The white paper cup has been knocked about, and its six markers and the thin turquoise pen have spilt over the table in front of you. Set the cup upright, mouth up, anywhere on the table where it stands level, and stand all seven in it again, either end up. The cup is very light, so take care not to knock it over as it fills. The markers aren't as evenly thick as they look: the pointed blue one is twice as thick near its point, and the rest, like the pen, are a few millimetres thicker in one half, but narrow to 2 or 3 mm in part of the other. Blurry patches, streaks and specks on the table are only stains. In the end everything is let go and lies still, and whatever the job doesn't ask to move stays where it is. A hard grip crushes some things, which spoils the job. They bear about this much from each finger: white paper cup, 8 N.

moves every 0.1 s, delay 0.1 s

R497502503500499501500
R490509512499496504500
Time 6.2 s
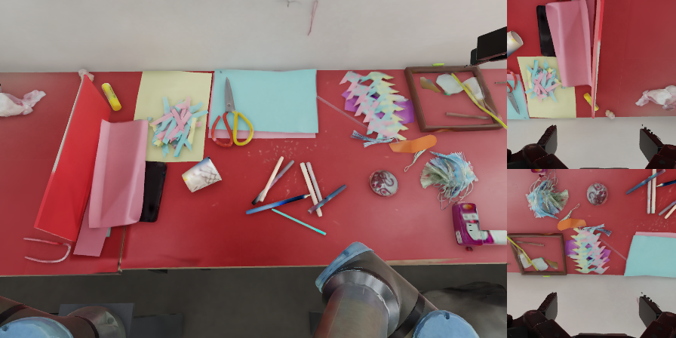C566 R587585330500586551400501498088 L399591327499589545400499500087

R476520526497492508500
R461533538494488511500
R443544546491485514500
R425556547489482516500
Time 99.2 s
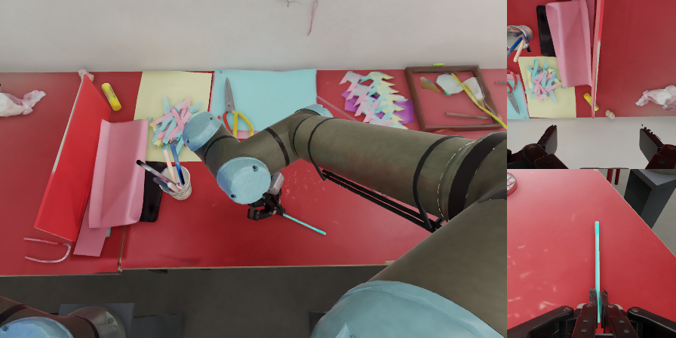C566 R518688304550583475456500410005 L399591327499589545400499500087

hold
hold
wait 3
R500494500
R500488500
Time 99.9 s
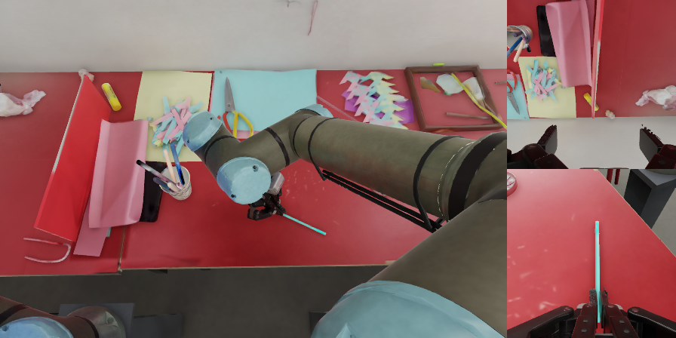C566 R518688304551583475456500410005 L399591327499589545400499500087

R500483500
R500487500
R499488500496499506496
R499488500493498512496
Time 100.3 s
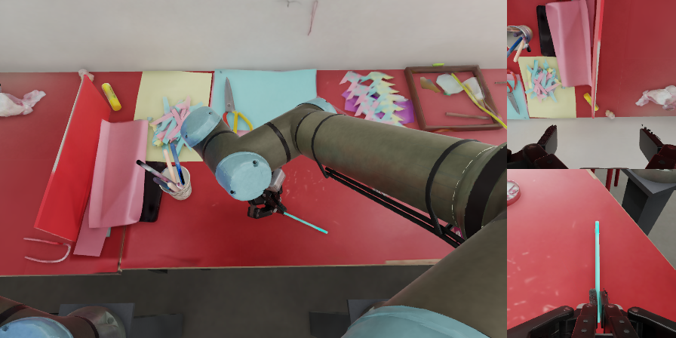C566 R518684304550583475456499410005 L399591327499589545400499500087

R499485501490497516496
R500485500490497515496
R499486499490496515496
R499485500490496515496
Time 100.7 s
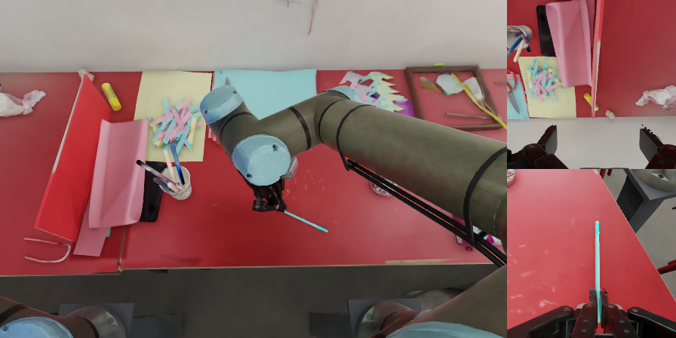C566 R518679304536587466461481410005 L399591327499589545400499500087

R499491500494498510496
R500495501497500504496
hold
hold
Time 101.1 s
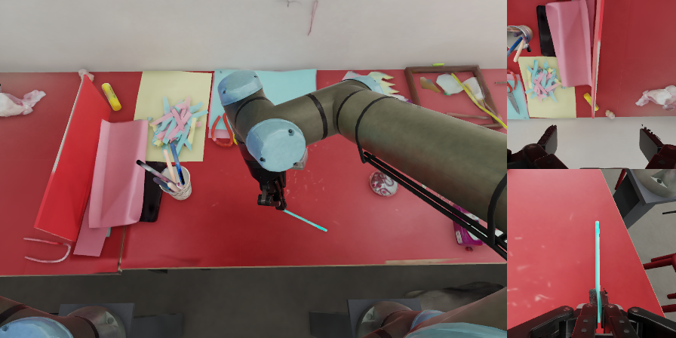C566 R518676304528588461466471411005 L399591327499589545400499500087

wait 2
R499499500500499502496
R493497498498498505496
R484494496496497511496
R474490495493496517496
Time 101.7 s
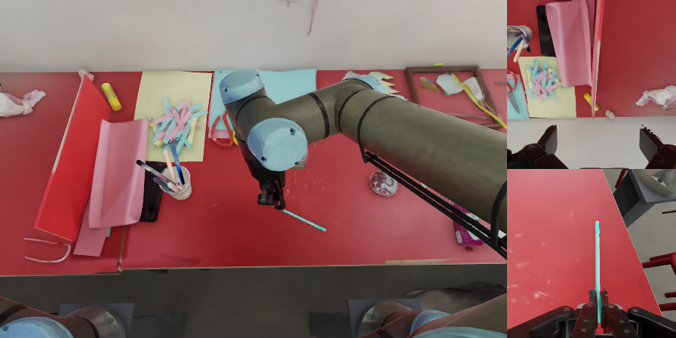C566 R516675303525588460468468411005 L399591327499589545400499500087

R466485496493495524496
R459479497493493529496
R454472499495492533496
R450465503497491536496
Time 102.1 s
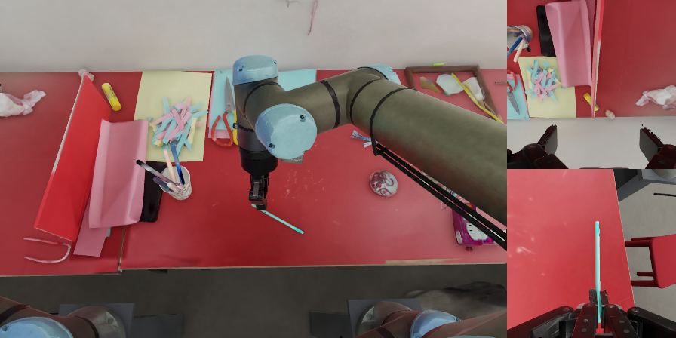C566 R504670302501588453487453413005 L399591327499589545400499500087

R448458507500491539496
R448451511503492541496
R450445515506492541496
R454440520509493540496
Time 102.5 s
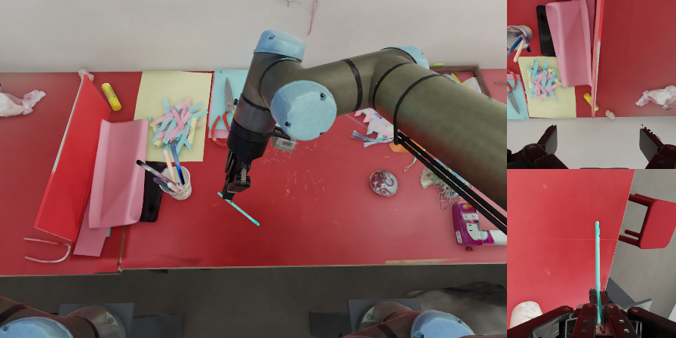C566 R485654304464579451520455413005 L399591327499589545400499500087

R459438522512495538496
R465437524514497536496
R471440523515498532496
R478445522515499528496
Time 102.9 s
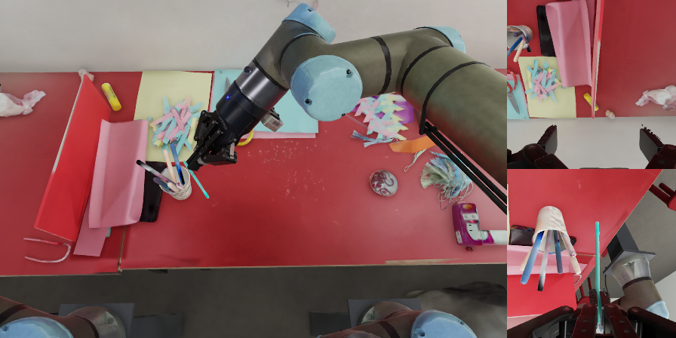C566 R470632312433561459540483410005 L399591327499589545400499500087

R484454518513500522496
R490464514510500517496
R494478509506500510496
R497490504503500505496
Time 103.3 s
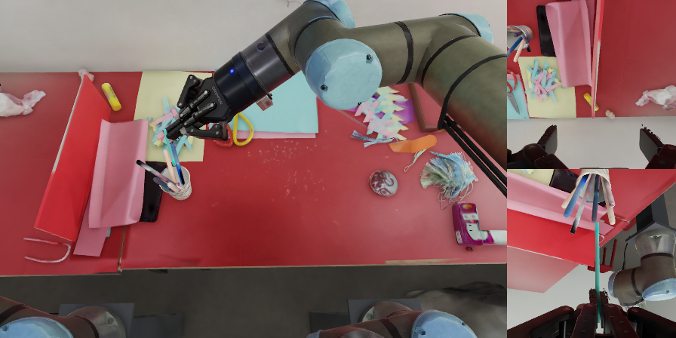C566 R465616319418547466542508410005 L399591327499589545400499500087

R499497501
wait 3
R500506500
R500512500
R500517500
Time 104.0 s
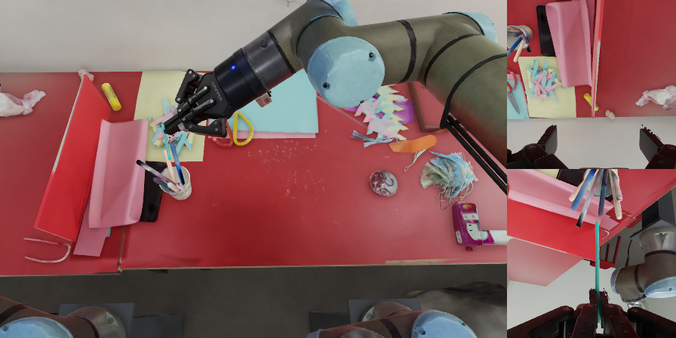C566 R464616319417545467542511410005 L399591327499589545400499500087

R500518500
R501518500
R501518501
R501512501
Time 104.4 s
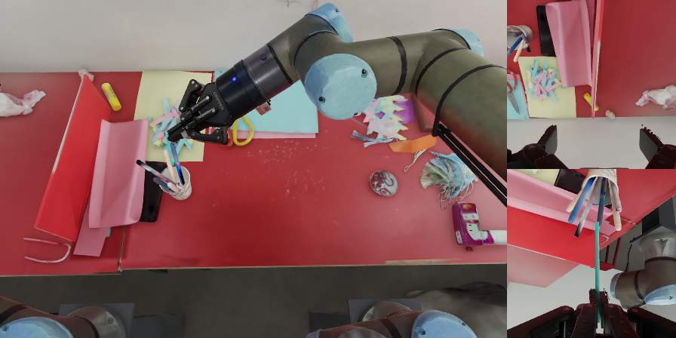C566 R464622319417545467542511410005 L399591327499589545400499500087

R500512500
R500514500
R500518500
R500518500
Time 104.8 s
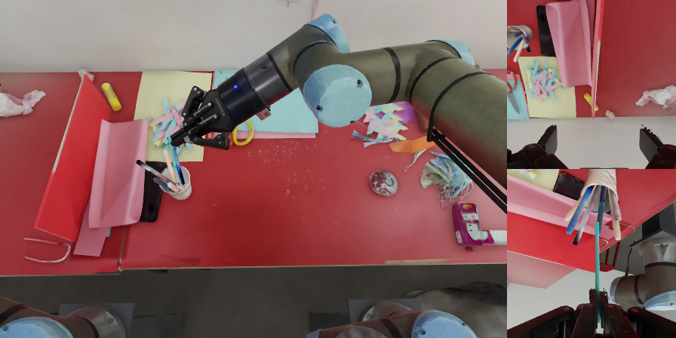C566 R464626319417545467542511410005 L399591327499589545400499500087

R500517500
R500518500
R500513500
R501513500
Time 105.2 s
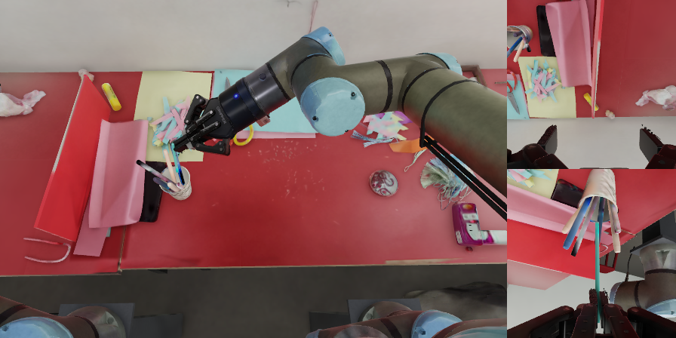C566 R464632319417545467542511410005 L399591327499589545400499500087

R501514500
R501518500
R500518500
R500517500
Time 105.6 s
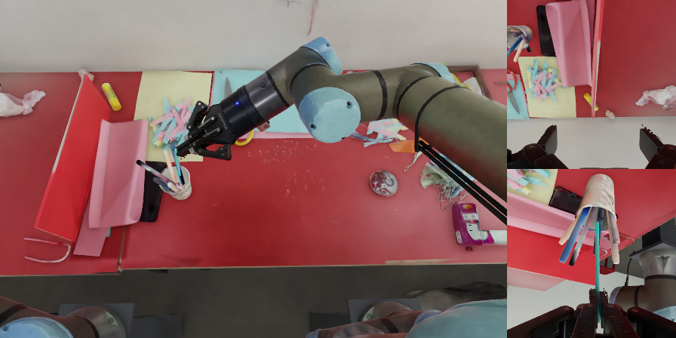C566 R465637319417545467542511410005 L399591327499589545400499500087

R500518500
R501513499
R500513499
R500513500
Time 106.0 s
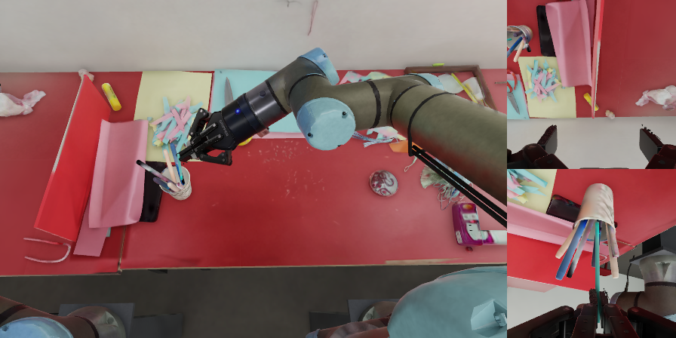C566 R465642319417545467541511410005 L399591327499589545400499500087

R500518500
R500518500
R500514499
R500513500
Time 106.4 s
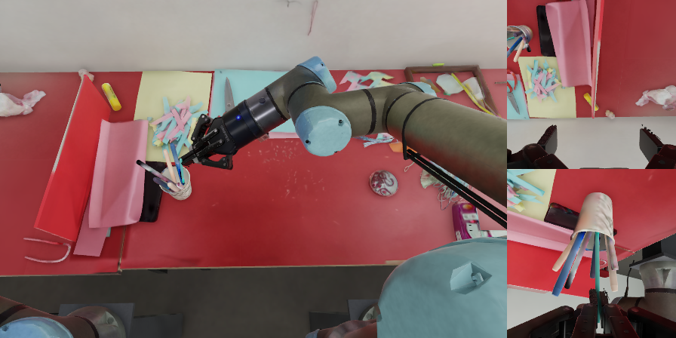C566 R465648320417545467541511410005 L399591327499589545400499500087

R500515499
R500518500
R500518499
R500514500
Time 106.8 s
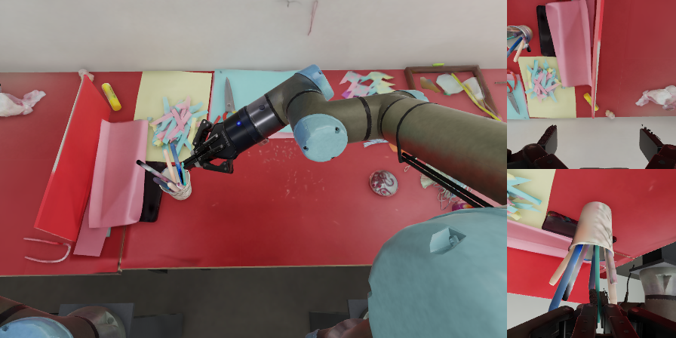C566 R465653320417545467541511410005 L399591327499589545400499500087

R500511499
R500509500
R500506499500500499522
R500503500500500499522
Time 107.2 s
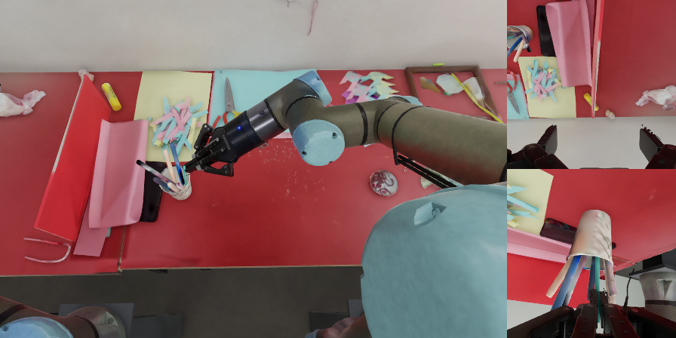C566 R465657320417545467541511410005 L399591327499589545400499500087

R500501499500500499522
R500501499500500500509
hold
hold
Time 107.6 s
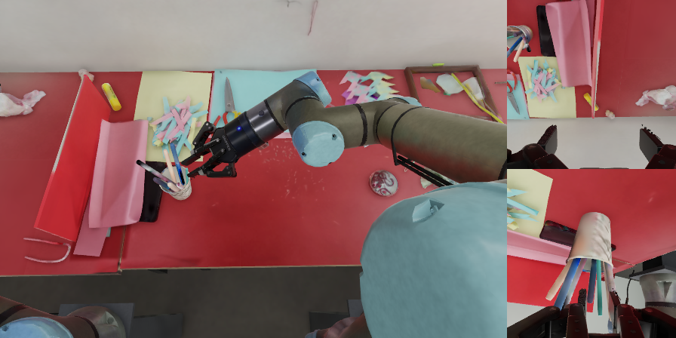C566 R465657320417545468541511410026 L399591327499589545400499500087

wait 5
R503495501
R506490503
R510486504
R510486505
R508491504
